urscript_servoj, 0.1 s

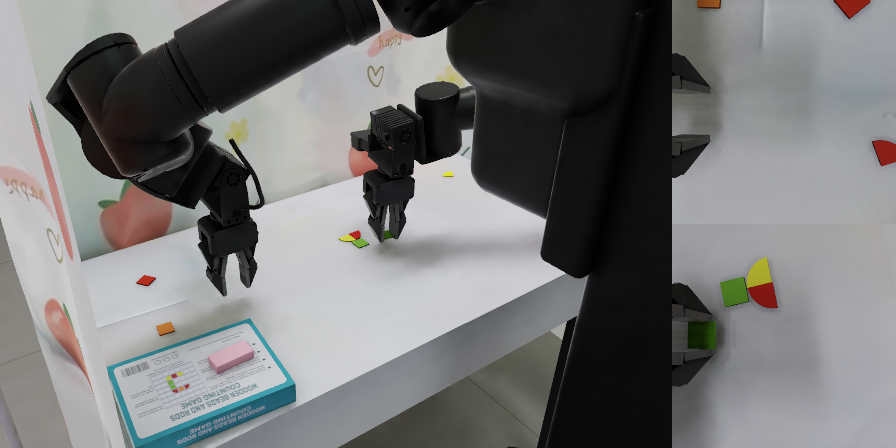R joints -27 -24 65 -90 -121 20 -81, 317 -38 34, 0 0 -100, -22 -98 0, 24. L joints -42 57 -74 -92 119 49 51, 331 281 44, 0 0 -100, -7 -100 0, 35. Camera -466 644 674, 69 -50 -52, -59 -81 0
servoj([-0.4746, -0.4150, 1.1329, -1.5793, -2.1081, 0.3450, -1.4120]) # right
rq_move(198) # right
servoj([-0.7261, 0.9903, -1.2861, -1.6122, 2.0714, 0.8606, 0.8838]) # left
rq_move(170) # left

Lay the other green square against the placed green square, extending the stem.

servoj([-0.5398, -0.4105, 1.2136, -1.5521, -2.1402, 0.3598, -1.3775]) # right
rq_move(210) # right
servoj([-0.7354, 1.0446, -1.2848, -1.5848, 2.0125, 0.9029, 0.7842]) # left
rq_move(168) # left
